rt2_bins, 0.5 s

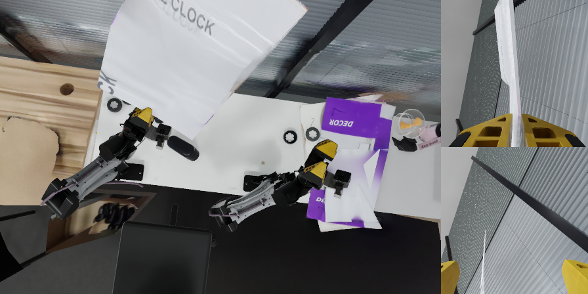R 98 -350 541, 49 -9 87, 75 -47 -47, 79. L 181 145 461, 42 -46 78, 81 -19 -55, 5. Camera 6 -6 1390, 10 -7 -99, 10 -99 8

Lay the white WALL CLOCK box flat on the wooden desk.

0 127 129 129 127 127 128 39 128 176 127 99 135 165 255
